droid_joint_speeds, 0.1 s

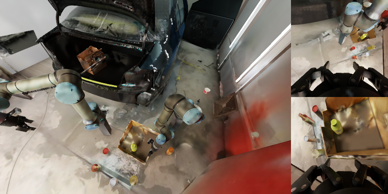R joints -153 -48 130 -187 -89 -107, -355 -94 321, -13 21 -97, 69 -68 -24, 87. L joints 193 -92 98 -78 -95 -30, -195 829 727, 15 -29 -95, -72 -69 10, 87. Camera -578 33 1508, 63 -8 -77, -7 -100 4

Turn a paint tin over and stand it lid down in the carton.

[0.21, 0.20, 0.17, -0.21, -0.02, 0.22, 0.00, 0.00, 0.00, 0.00, 0.00, 0.00, 0.00, 0.00]
